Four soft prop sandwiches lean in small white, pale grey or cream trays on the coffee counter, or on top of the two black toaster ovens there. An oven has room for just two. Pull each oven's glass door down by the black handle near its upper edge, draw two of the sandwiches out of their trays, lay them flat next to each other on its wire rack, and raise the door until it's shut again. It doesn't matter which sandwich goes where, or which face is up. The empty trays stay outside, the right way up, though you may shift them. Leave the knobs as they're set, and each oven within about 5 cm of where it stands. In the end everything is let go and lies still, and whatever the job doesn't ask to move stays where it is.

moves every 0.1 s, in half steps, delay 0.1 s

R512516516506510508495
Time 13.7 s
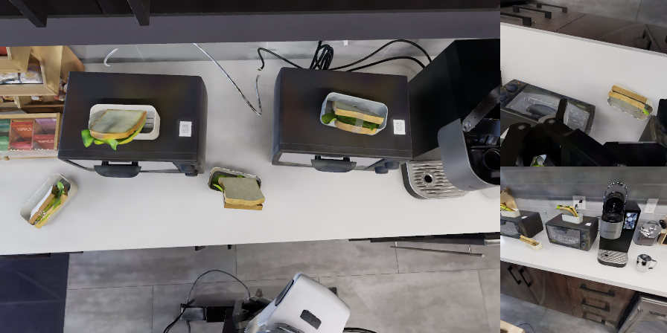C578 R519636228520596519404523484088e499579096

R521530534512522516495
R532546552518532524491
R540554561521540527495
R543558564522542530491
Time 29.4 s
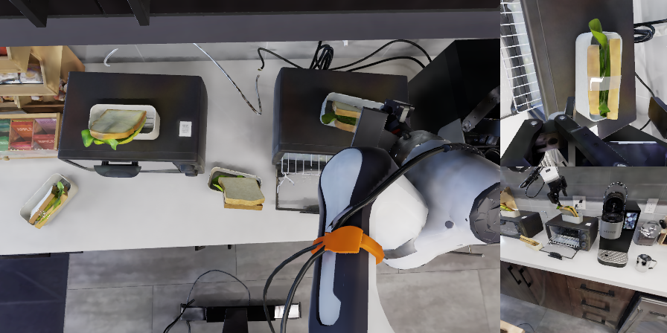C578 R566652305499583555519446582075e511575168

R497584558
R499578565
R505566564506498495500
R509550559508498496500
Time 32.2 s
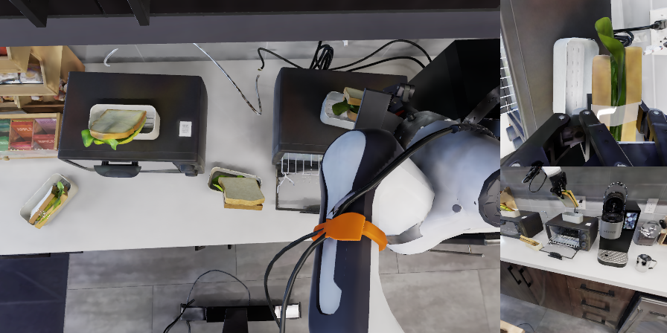C578 R565645312498581558516443580040e512576170

R492504479492504504490
R493498483
R493496487
R497494491
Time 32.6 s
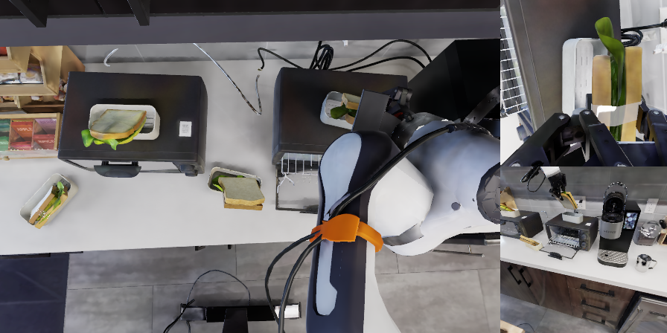C578 R564647310498583555518446582039e511576170

R497496495
hold
hold
hold
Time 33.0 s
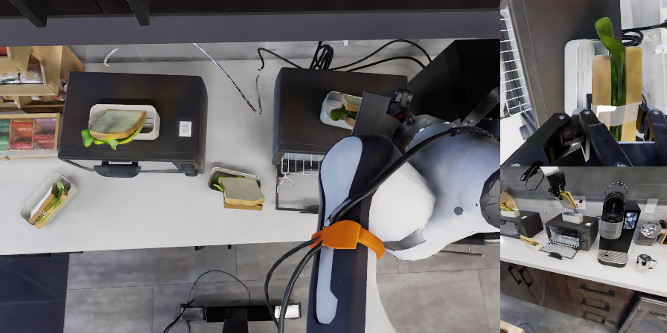C578 R564646309498583555518446582039e511575169

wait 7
R504512480507496498490
R505524458511492499490
R508534433517488499490
R510538415521486498490
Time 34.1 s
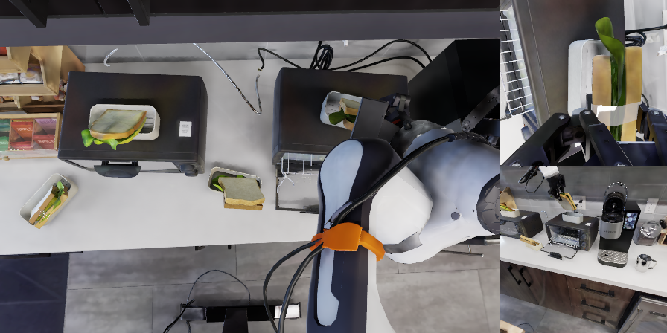C578 R564649306496583556517445582039e511574167

R511538405526486498490
R508540400526486496490
R505540403526488496490
R506544406525488493490
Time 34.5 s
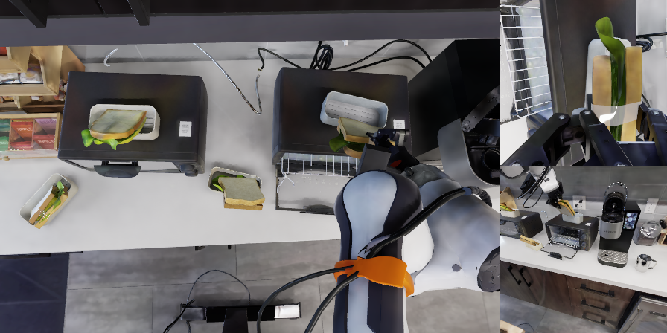C578 R565656295491576564512437577039e511572160

R508548408525488493490
R510548413525490493490
R513556418525492493490
R512560422525492493490
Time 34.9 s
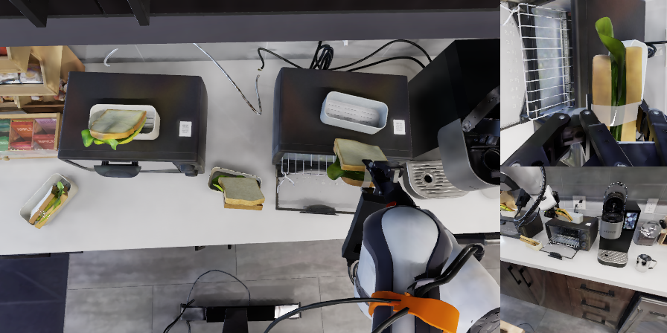C578 R565664284487569572508429570039e511570154

R510562428525492493490
R509566438525492493490
R510570449527494494490
R511574457526496496490
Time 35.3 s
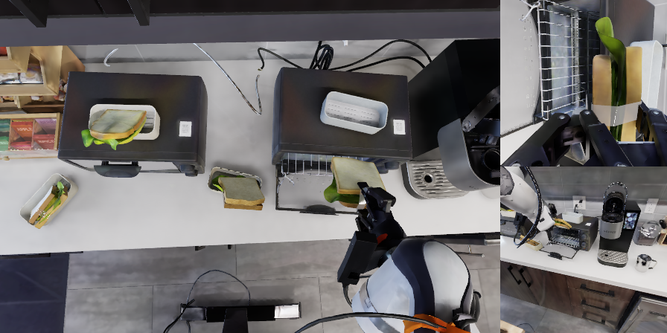C578 R566674275486562577505422563039e512570153

R515584467525498495490
R518594474523500494490
R521596481521502492490
R523600488521502492490
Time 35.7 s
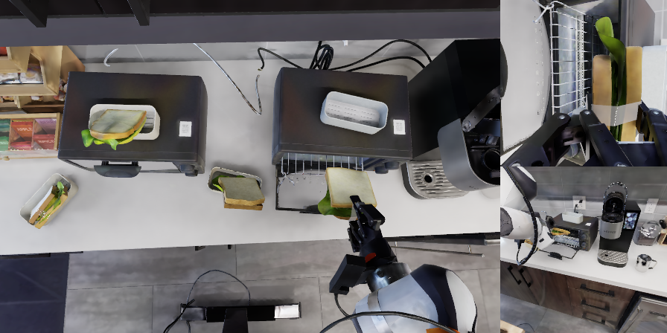C578 R565684269483551584504415553039e514571156

R523600493521502492490
R525586520519504493490
R529572547514504494490
R531550577511504493490
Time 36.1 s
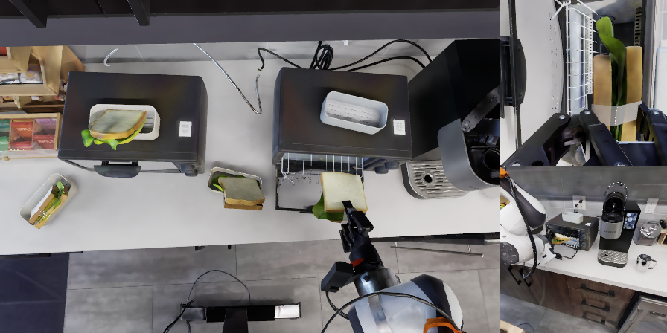C578 R564697268483542589504410544039e518576167

R530534597509502492490
R528526605507502492490
R530526606504502493490
R531528602504504495490
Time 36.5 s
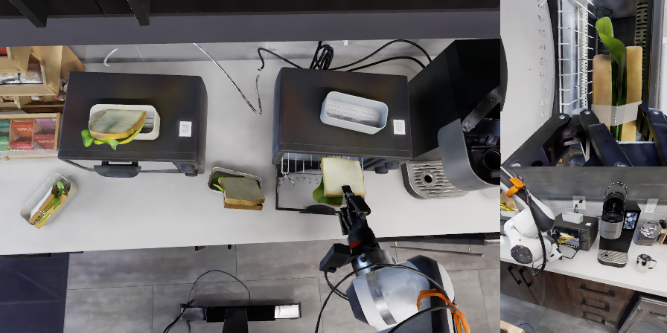C578 R566701278483538591504408539039e521581177

R531528575501504496490
R538530566499506497490
R543530557498506499490
R546528554498508499490
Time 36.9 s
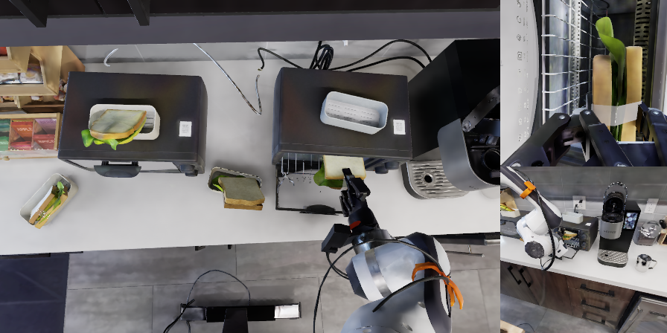C578 R568703291483536592501407537039e522587185

R543528551498508499490
R538526541498508499490
R531528535496508501490
R528528530496508501490
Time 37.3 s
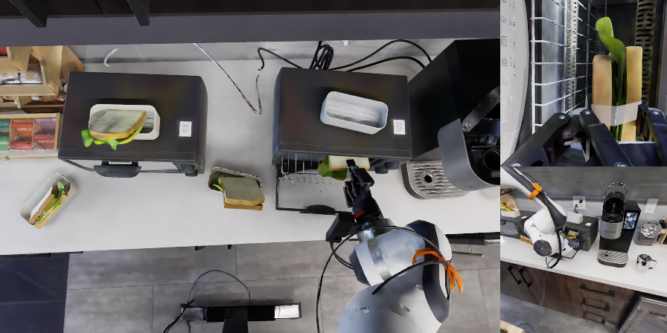C578 R571704297483536592501407536039e523591189

R525528527496508501490
R526528525496508499490
R526528525496508499490
R524526522496508499490
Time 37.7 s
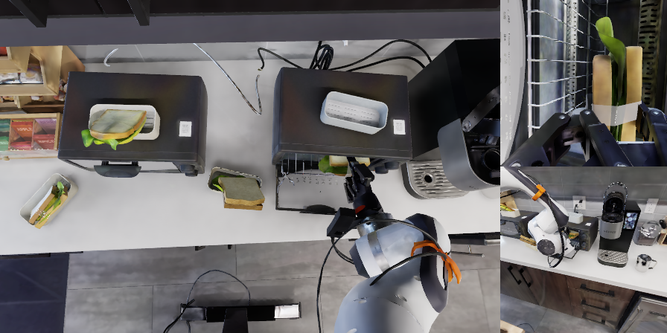C578 R572705300482536592501407536039e523593191

R523524520496510501524
R522522515497510501524
R521520513497510501524
R522518509496508499517
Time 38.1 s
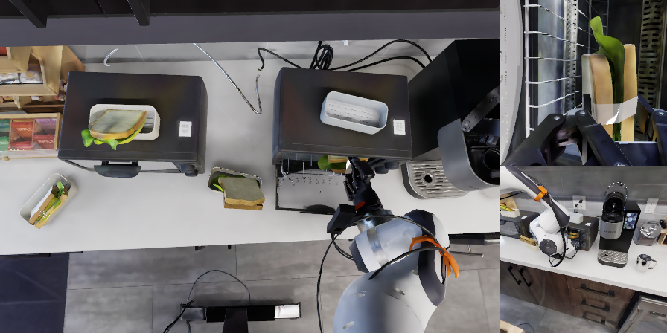C578 R572706302482536592501407536051e524594192

R521518507496508499507
R521516507498508499500
R521516507498508499500
R517516505498508499500
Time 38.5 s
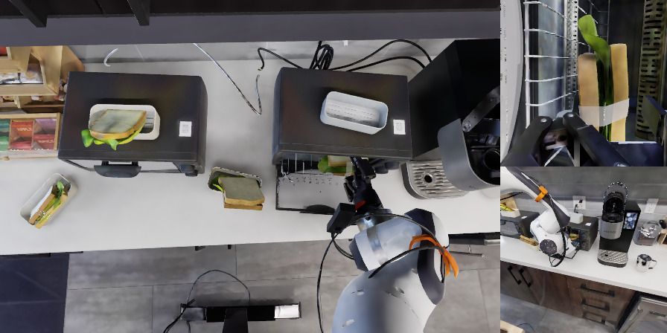C578 R573707302483536592501407537063e524595193

R511512504
R508508502
R504502499
hold
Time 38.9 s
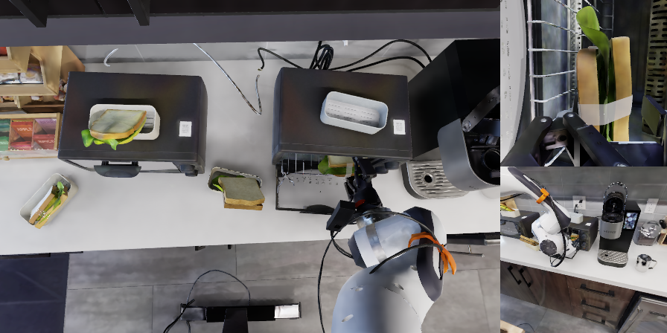C578 R575709303486537592502407538063e524596194

hold
hold
hold
hold
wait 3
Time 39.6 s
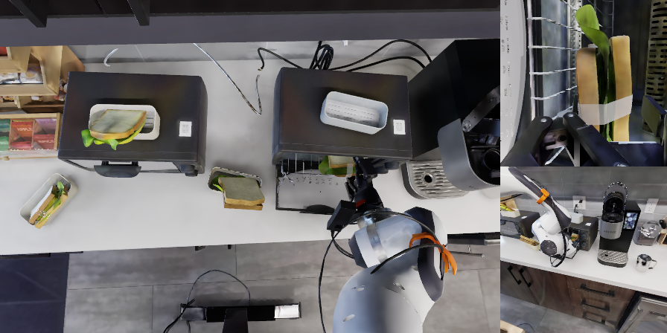C578 R575709303486537592502407537063e525596194

hold
R498500480483498501500
R497502463468500503500
R493500443456498505500
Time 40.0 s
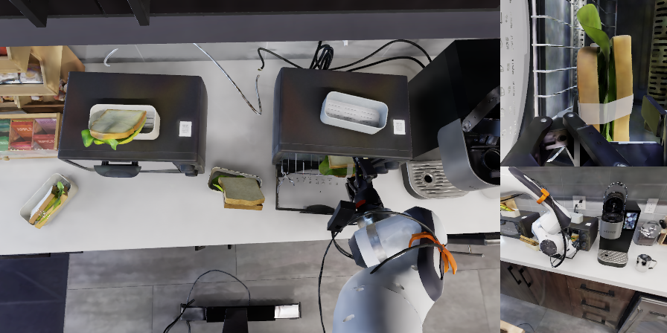C578 R575709303487538592501408538063e525596194

R488492431454500507500
R479486418465498506500
R473486404475498505500
R448482411482490505500
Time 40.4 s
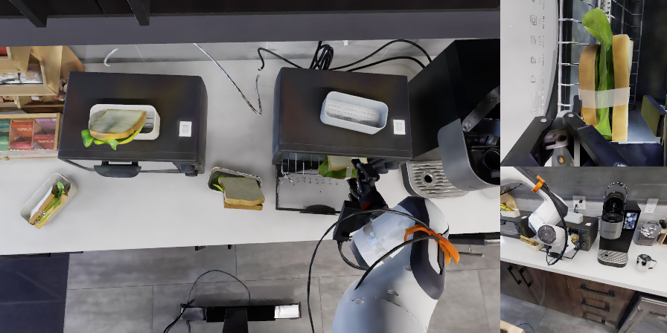C578 R576711296486555582500417556063e522592190

R428476423486484504500
R408466444489476503500
R395458459489472503500
R394456465489472501500
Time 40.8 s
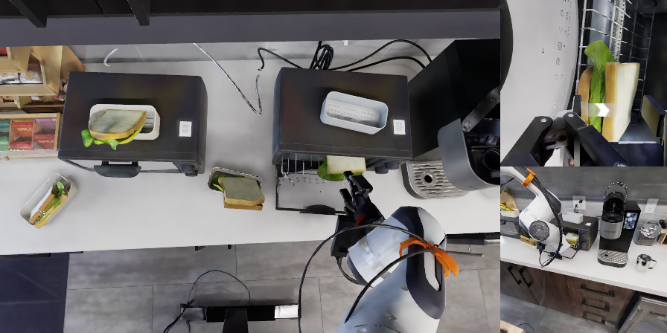C578 R568708286480561577494421561063e520585183

R393456467491472501500
R394458465491472501495
R394460465489470501495
R397462466489472501500
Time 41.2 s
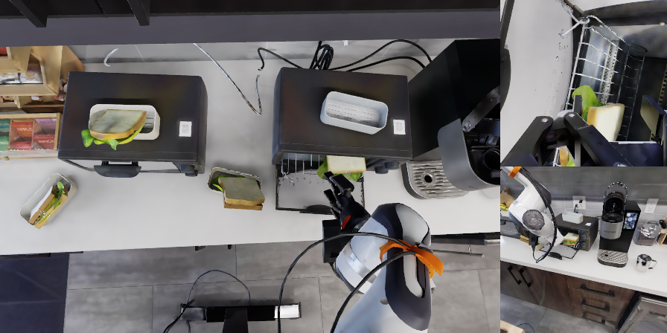C578 R554702284470563571482423561060e516580177

R397462468489472501500
R395462467489474501500
R397464466489476501500
R397468468489478501500
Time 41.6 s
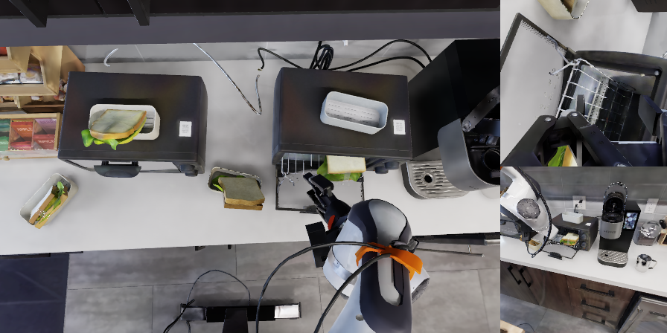C578 R542698283462565565472424559058e513577172

R397470468488482498500
R399474468488484498500
R398476470488488498500
R398478472488492498500
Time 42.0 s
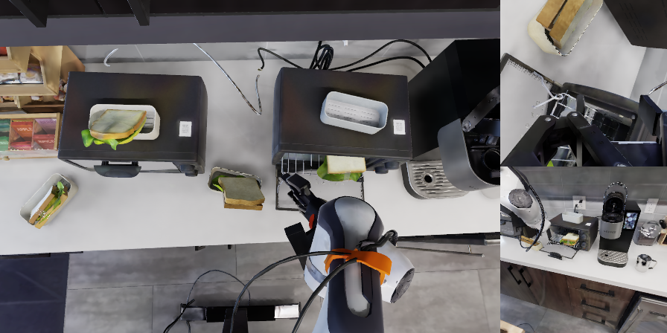C578 R526692281455568558463427557058e509574166

R400480471488494498500
R400484473487498500500
R399486475487500500500
R403488476488502498500
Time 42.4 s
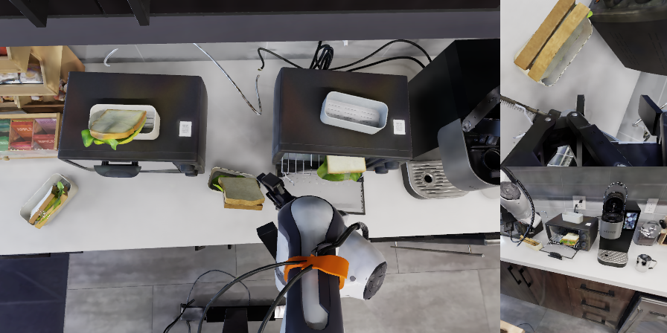C578 R511689281454570555459429557058e506572161

R402490478488506498495
R402490480488508498495
R403492482490510499500
R402494484489514501500
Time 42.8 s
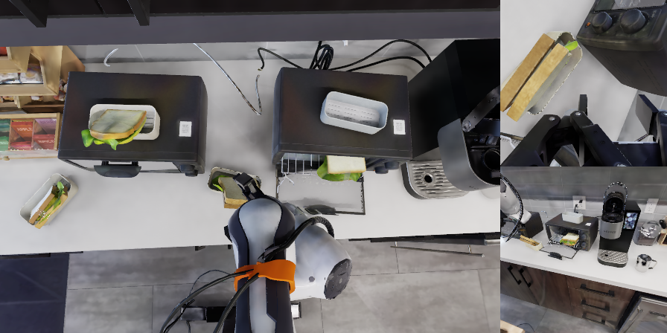C578 R496688280457573553457432559053e503571158

R404496487491518501500
R405498487491520501500
R405500489491522501500
R404500491491524501500
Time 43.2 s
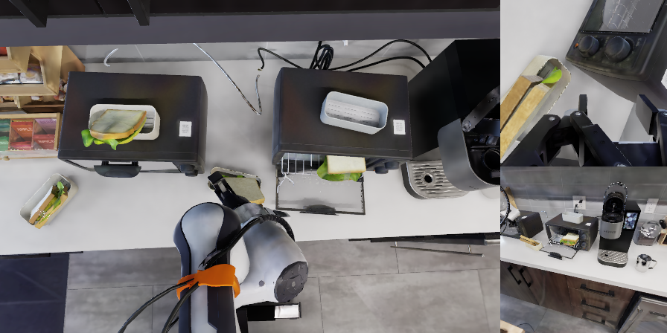C578 R482687280462575554460434564053e499570156

R407504496491524501500
R406508500491526501500
R406512506491528501500
R406516513491530501500
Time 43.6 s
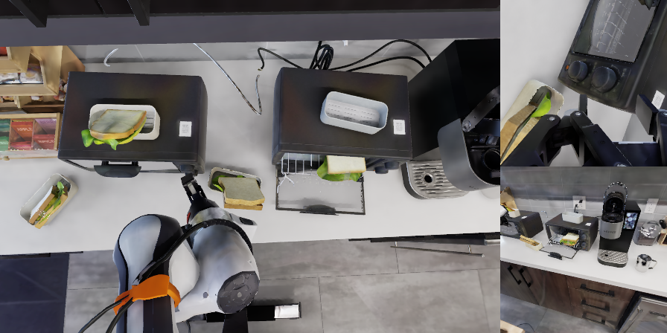C578 R470685279468577556465436568053e496570156

R404518518491532501500
R406522521493530502500
R429522520494524500500
R439524514497520503500
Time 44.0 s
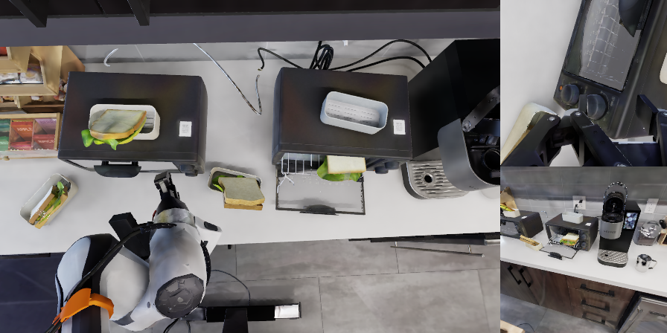C578 R454685280476578558474437574053e490572160

R461522511495518503500
R479518506492516500500
R480524504492514500500e442510490
R472520502490516497500e425512479
